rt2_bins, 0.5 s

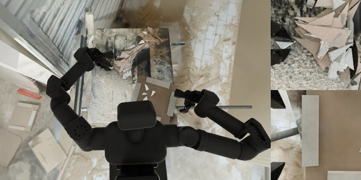R 237 -331 37, 5 16 -98, 95 -30 0, 108. L 533 194 16, -2 -35 -94, -100 4 0, 22. Camera -17 -7 1164, 30 0 -95, -2 -100 -1

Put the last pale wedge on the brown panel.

0 128 128 128 128 128 128 0 128 128 145 128 128 128 255
